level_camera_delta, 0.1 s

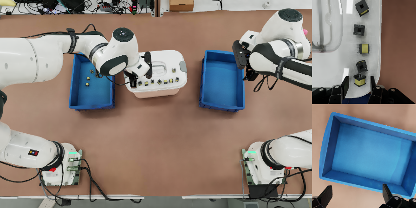R 414 800 462, 0 100 1, -12 -1 99, 90. L -116 861 437, -1 100 -1, 9 -1 -100, 43. Camera 1040, -1 94 35, 100 1 0

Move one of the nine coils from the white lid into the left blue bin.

R500500500 L499503500500500500499
